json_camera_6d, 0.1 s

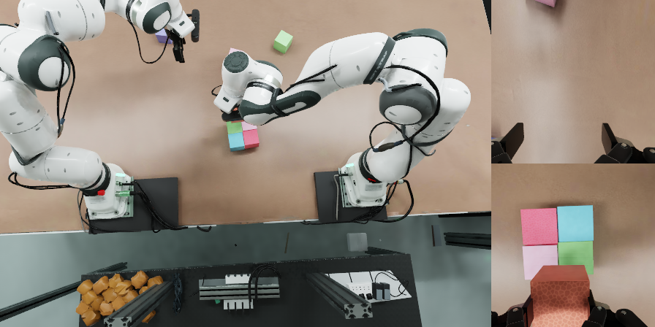R -31 -205 1159, -2 22 98, -99 13 -5, 59. L -259 -455 1223, 1 30 95, 1 95 -30, 88. Camera 1242, 0 -20 -98
{"right": {"position": [-0.031, -0.205, 1.159], "rotation": [0.141, 0.967, -0.214, -0.990, 0.133, -0.049], "gripper": 0.059}, "left": {"position": [-0.259, -0.455, 1.223], "rotation": [1.000, -0.013, -0.002, 0.012, 0.952, -0.305], "gripper": 0.088}}

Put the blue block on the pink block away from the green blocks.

{"right": {"position": [-0.042, -0.180, 1.145], "rotation": [0.167, 0.967, -0.192, -0.986, 0.163, -0.034], "gripper": 0.019}, "left": {"position": [-0.286, -0.502, 1.246], "rotation": [0.998, 0.066, -0.008, -0.066, 0.962, -0.264], "gripper": 0.089}}
